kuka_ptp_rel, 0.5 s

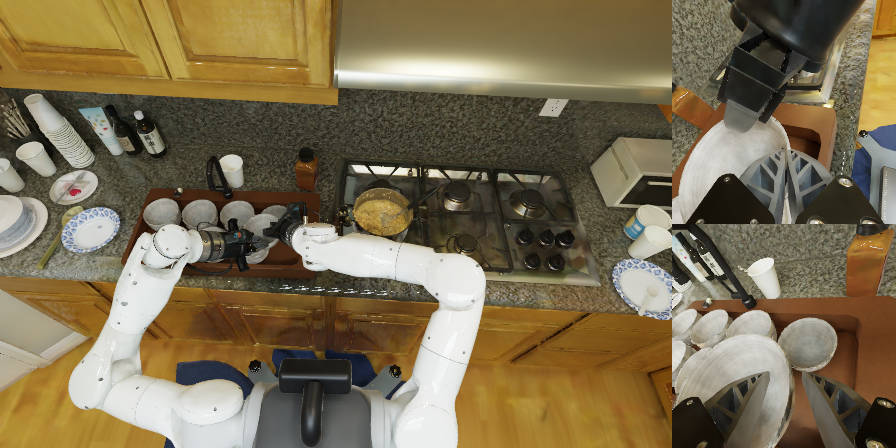R joints 31 -71 -22 -99 161 3 -41, 537 138 194, 62 45 -64, 31 -89 -32, 27. L joints 49 -21 -73 -109 -27 40 -69, 471 168 193, 44 -62 -64, -90 -32 -31, 2. Camera -81 -24 1113, 56 -1 -83, 2 -100 2

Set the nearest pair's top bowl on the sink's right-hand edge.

R: PTP_REL {A1 -0.45, A2 0.25, A3 -0.15, A4 0.05, A5 -0.49, A6 0.14, A7 0.74}
R: GRIP(0.0)
L: PTP_REL {A1 -0.70, A2 0.99, A3 1.32, A4 -0.08, A5 -1.44, A6 -0.44, A7 1.14}
L: GRIP(0.0)
